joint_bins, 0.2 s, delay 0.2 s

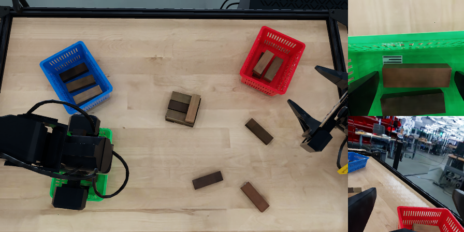R joints 10 9 1 3 52 -9, 100 -256 173, 66 75 -4, 73 -64 22, 80. L joints -6 90 45 -34 0 0, -30 182 25, -2 -19 -98, -99 11 0, 79. Camera -118 16 708, 29 -3 -96, -1 -100 3

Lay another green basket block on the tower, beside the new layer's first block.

128 128 128 128 128 128 255 128 128 128 128 128 128 184
